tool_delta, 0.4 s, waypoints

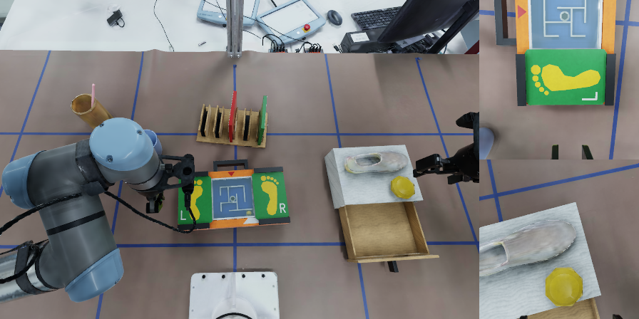R 523 603 178, 0 100 0, 98 0 -20, 87. L -197 625 140, -10 99 -1, 7 0 -100, 28. Camera 820, 2 94 35, 100 -2 0

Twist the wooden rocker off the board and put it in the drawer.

R500500500500500500501 L629418548501535499501
